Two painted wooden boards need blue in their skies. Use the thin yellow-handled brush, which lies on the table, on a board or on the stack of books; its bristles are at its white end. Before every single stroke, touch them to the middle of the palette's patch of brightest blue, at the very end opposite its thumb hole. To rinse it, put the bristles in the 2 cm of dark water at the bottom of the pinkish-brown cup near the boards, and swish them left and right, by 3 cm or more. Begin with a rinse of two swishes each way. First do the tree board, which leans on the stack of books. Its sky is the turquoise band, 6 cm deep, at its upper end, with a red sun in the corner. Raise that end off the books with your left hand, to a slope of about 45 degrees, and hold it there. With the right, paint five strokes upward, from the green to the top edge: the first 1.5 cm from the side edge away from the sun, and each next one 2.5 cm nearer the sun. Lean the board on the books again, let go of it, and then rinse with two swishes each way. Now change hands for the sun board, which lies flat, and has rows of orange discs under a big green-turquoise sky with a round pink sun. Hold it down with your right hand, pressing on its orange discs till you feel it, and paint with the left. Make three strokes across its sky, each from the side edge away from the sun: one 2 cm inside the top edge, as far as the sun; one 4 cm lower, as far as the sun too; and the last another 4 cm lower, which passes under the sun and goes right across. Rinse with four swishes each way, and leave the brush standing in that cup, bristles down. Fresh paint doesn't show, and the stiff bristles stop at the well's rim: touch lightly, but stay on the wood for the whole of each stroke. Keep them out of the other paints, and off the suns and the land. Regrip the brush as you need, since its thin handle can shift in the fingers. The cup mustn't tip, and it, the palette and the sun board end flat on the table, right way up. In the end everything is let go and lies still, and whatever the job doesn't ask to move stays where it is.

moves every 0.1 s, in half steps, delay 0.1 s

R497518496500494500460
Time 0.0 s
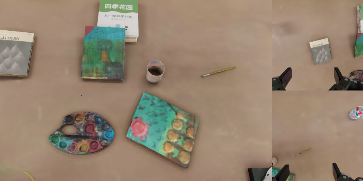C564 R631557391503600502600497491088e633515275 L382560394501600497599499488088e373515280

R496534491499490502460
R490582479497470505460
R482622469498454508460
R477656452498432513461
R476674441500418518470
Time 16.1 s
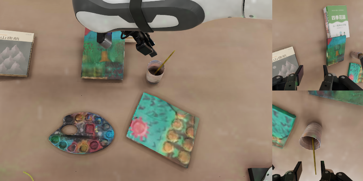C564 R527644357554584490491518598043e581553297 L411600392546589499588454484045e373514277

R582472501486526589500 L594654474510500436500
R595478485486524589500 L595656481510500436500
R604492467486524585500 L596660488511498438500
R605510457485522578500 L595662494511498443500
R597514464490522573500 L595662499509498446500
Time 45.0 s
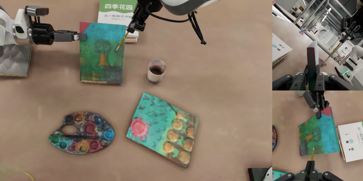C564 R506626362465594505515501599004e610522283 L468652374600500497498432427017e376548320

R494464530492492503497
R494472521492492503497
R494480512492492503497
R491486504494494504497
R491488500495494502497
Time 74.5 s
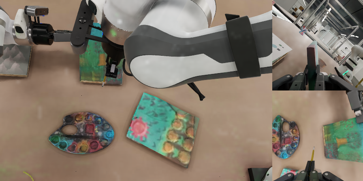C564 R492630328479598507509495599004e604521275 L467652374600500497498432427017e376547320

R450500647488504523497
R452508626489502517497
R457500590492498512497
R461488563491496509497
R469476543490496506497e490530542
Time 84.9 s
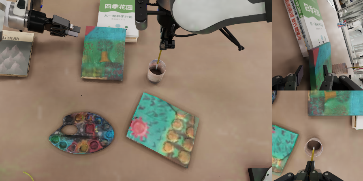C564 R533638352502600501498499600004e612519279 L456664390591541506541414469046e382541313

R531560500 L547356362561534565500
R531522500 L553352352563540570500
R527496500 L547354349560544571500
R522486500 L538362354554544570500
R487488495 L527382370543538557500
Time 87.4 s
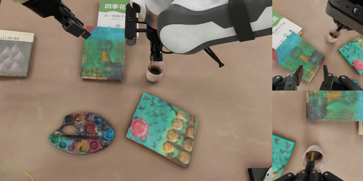C564 R528649351503600502498498600004e607524285 L474621353548587513551484415046e382511260

R552492508507500468497 L504500502
R519490503508500466497 L504500502
R489494499507500468497 L504500502
R472500488505500473497 L504500502
R466504483505502478497 L504500502
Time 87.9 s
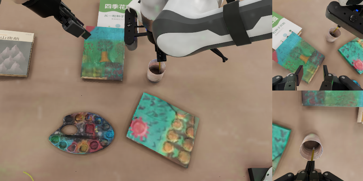C564 R533648352519598507497494600004e605525286 L474621353548587513551484415046e382511260

R481504488504502484497 L504500502
R495500497502502487497 L504500502
R507496504500502491497 L504500502
R512494506499500493497 L504500502
R513494505501500494497
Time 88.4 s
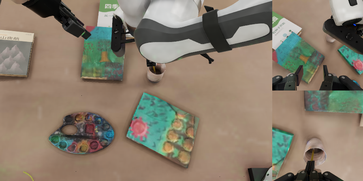C564 R527650349525597508497493600004e600529287 L474621353549586513551484415046e382511260

R513494500501500494497
R510496498
R505496498
R503496499
hold
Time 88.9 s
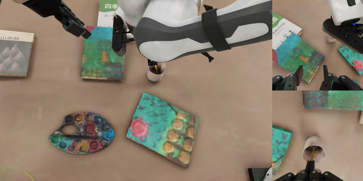C564 R529649350527596508497493600004e599529287 L474621353549586513551484415046e382511260

hold
hold
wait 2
R501498498500500500539
R501498498500500500539
R497482496500500500536
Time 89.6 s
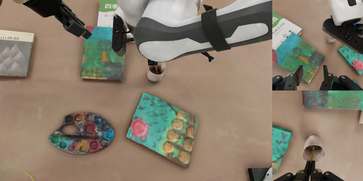C564 R529649350528596508497492600006e599529287 L474621353549586513551484415046e382511261

R491466495500500500527
R481432493499502502518
R474404489498504504509
R474406480495510509500
R479420471491514513500
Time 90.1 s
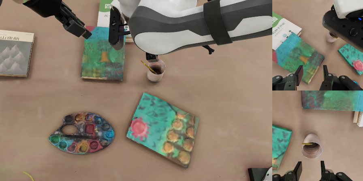C564 R527640351528595510498491600043e600527285 L474621353549586513551484415046e382511261

R507464443486524522500
R530502419483534529500
R560536394477550537500 L518506496
R579554379474562547500 L534512490
R591560373470570550500 L581532481
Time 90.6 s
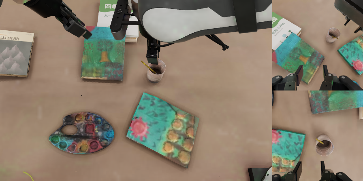C564 R528636340515599495518502598043e606522279 L475621353549586512550484415046e383512261

R596558376468576549500 L623550475
R596554381464574545500 L658570472
R594554389463574542500 L675586474
R594558395459572537500 L659588486
R594562398456572534500 L640584497502494501500
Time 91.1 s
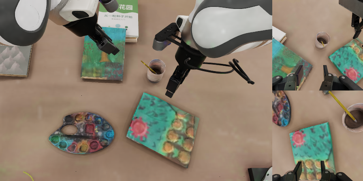C564 R541648317479592468555538574043e618515269 L497630345549587511549483414046e392515270

R595574400454568528500 L602566511502494501500
R594582402454562524500 L571550520503494499500
R580584417464548518500 L540526523503494499500
R563584433472534515500 L520510522505494498500
R535568462484520510500 L510500516505494498500
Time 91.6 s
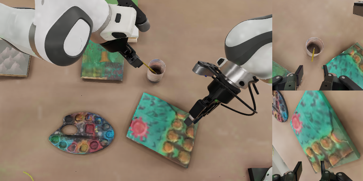C564 R557662297452575455569565533043e621515269 L513642344548587510549482415046e404523281

R518556482492512507500 L506496510505496498500
R504534500498508504500 L505496507504496500500
R500520509501506503500 L505498507
R498510517504506502500 L504498506
R499506520505506503500
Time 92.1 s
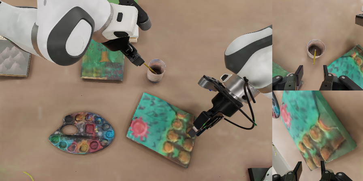C564 R561670291448570451569568525043e619517277 L513641345548587512550483415046e404523281

R500506518505506503500
R501506516505506503500
R504508513504506502500
R504508509
R504506504
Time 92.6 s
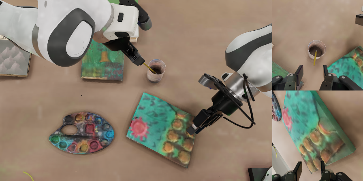C564 R560670293446570454568569525043e619517277 L514641346548587513551484416046e405524281

R503504499
hold
hold
hold
hold
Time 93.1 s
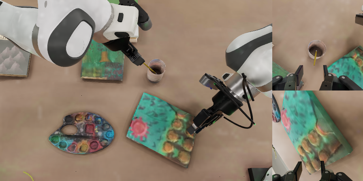C564 R561671293445570454568569524043e619518278 L514641346548587513551484416046e405524281

hold
hold
hold
R502510501501500498460 L507520499
R502522501501500498460 L512538499
R500532500500500500461 L527562505
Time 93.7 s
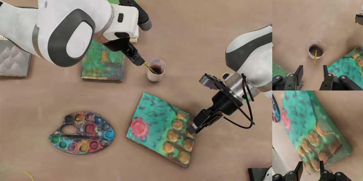C564 R561671294446571455569569525035e618518278 L514642346548587513551484416046e406524282

R498538499500498500471 L542580510502500501500
R497534501499498502480 L545574514
R494528504499498502490 L544564515
R492520507 L530538515
R494516508 L520518514
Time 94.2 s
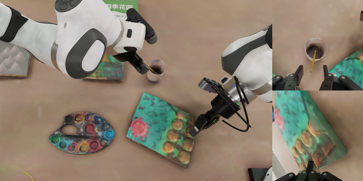C564 R561676292446571455569568525000e617520283 L519655346547587513551485415046e412531287

R493512510 L510502512
R494512508 L505496507
R494512508 L502496505
R494512508
R495512506
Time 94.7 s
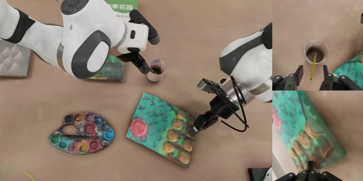C564 R561677293446571454569569525000e616521285 L521656347548587513551485415046e414533288

R495514506
R495514506
R495514506
R495514506
R495514506
R496514507
R497514505
R497514505
R497514505
R497514505
R497514505
R497514505
R497514505
R497514505
R497514505 L501500498500500500460
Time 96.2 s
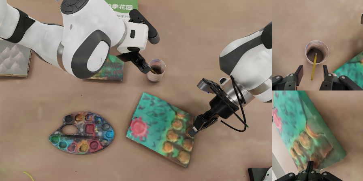C564 R561677293446571455568569525000e616521285 L521656348548587514551485415046e414533288

R497514505 L501500498500500500460
R497514505 L501498498500500500460
R497514505 L500498500500500500467
R497514505 L500498500500500500477
R497514505 L500498500500500500487
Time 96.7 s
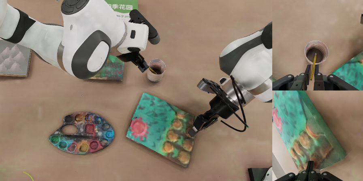C564 R561677293446571455568569525000e616521285 L521656347548587514551485415008e414533288

R497514505 L494482499
R497514505 L490466497
R497514505 L483420494501504503500
R497514505 L474378489502508505496
R497514505 L472346488504516513496
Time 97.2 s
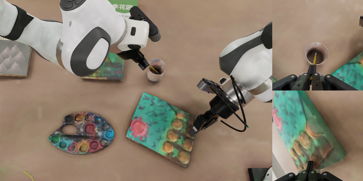C564 R561677293446571455568569525000e616521285 L521654348548587514551486415004e414532287

R497514505 L473332486507520517496
R497514505 L474354480506520519496
R497514505 L477384475505520516496
R497514505 L464432443505526521496
R497514505 L451468415506530523496
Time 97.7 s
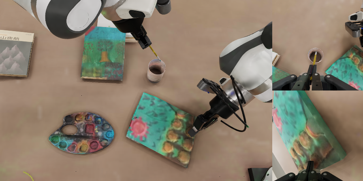C564 R561677293446571455568569525000e616521285 L519625347541590513541494409004e403521276

R497514505 L436496383508540529496
R497514505 L422510362510548534496
R497514505 L411518348509554536496
R497514505 L406520345506558537496
R497514505 L405528347505558534496
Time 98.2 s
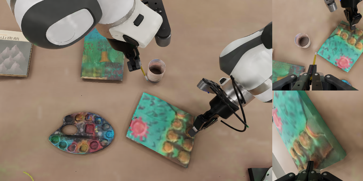C564 R561677293446571455568569525000e616521285 L510625326525597508517504401004e398516268

R497514505 L403534350503558533496
R497514505 L406548358502552528496
R497514505 L409556364501546525496
R497514505 L420566392500536518496
R497514505 L431570416501526512496
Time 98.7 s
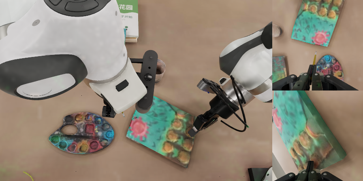C564 R561677293446571455568569525000e616521285 L497633300508600504486505401004e392513260

R497514505 L448558447500518504496
R497514505 L468546470502514501496
R497514505 L480526486502510496496
R497514505 L491512491502508496496
R497514505 L495506493502508496496
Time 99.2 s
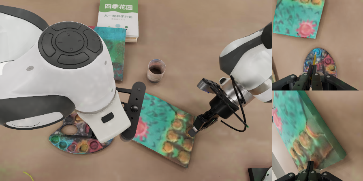C564 R561677293446571455568569525000e616521285 L490642292503600503479504402004e392513258

R497514505 L497504492502508496496
R497514505 L497504492502508496496
R497514505 L496504491500508496496
R497514505 L495502493499506497496
R497514505 L493500496
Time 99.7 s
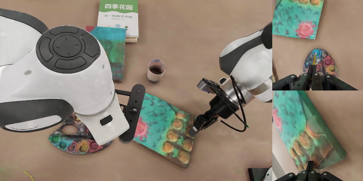C564 R561677293446571455568569525000e616521285 L490643292504600504477504403004e392513258

R497514505 L494496499
R497514505 L496494500
R497514505 L498494499
R497514505 L499496497
R497514505
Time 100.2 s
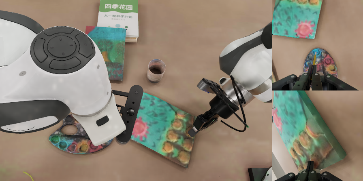C564 R561677293446571455568569525000e616521285 L489643291505600504476505403004e391513258

R497514505
R497514505
R497514505
R497514505
R497514505 L498514508501500503496
R497514505 L494526517
R497514505 L495532520
R497514505 L498538521
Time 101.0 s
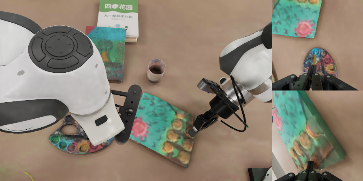C564 R561677293446571455568569525000e616521285 L488644292504600503477504403004e391513258

R497514505 L504536518
R497514505 L506534514
R497514505 L507528504
R497514505 L506524496
R497514505 L506518496
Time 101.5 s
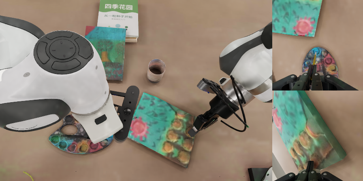C564 R561677293446571455568569525000e616521285 L488648293504600502477503403004e393514260

R497514505 L508514497
R497514505 L507510499
R497514505 L508510502
R497514505 L508510502
R497514505 L508510502
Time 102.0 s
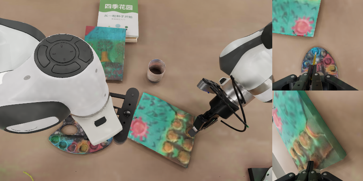C564 R561677293446571455568569525000e616521285 L488649292504600502476503403004e393514260

R497514505 L506510501
R497514505 L507508499
R497514505 L506508501
R497514505 L506508501
R497514505 L504508502
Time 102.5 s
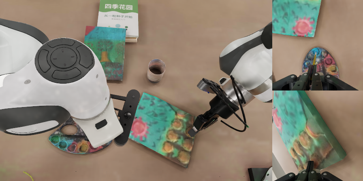C564 R561677293446571455568569525000e616521285 L488649292504600504476505403004e394514260

R497514505 L504508502
R497514505 L504508502
R497514505 L504508502
R497514505 L504508502
R497514505 L504508502
R497514505 L504508502
R497514505 L504492504
R497514505 L507476508
R497514505 L532452530506500501496
R497514505 L554430552514502498496
R497514505 L576436563534502495496
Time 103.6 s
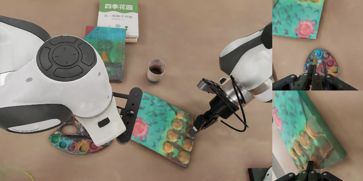C564 R561677293446571455568569525000e616521285 L491647294505600506476507403004e394514260

R497514505 L588452565552504490496
R497514505 L590482557560504488496
R497514505 L574500535546502489496
R497514505 L574514535547502488496
R497514505 L556508535534500490496
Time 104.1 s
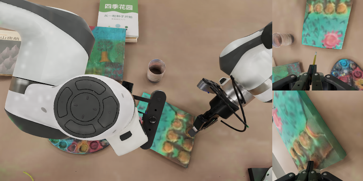C564 R561677293446571455568569525000e616521285 L505642303512592537474539412004e400516262

R497514505 L567514550538500488496
R497514505 L578518562541500489496
R497514505 L572526566536498491496
R497514505 L566534560527496496496
R497514505 L541520534517496497496
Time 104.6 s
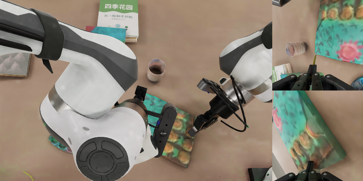C564 R561677293446571455568569525000e616521285 L516649310520580556475560424004e411522265

R497514505 L520500514512496499496
R497514505 L508482511509496500496
R497514505 L503470513507494499496
R497514505 L501470516507494499496
R497514505 L499470520507494499496
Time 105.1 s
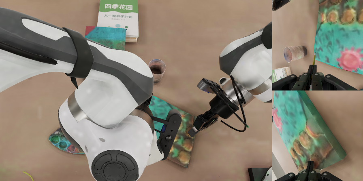C564 R561677293446571455568569525000e616521285 L520654310521579558475562426004e417526266

R497514505 L499470520506496501496
R497514505 L499470520506496501496
R497514505 L499474515506496501496
R497514505 L495480509
R497514505 L495486502
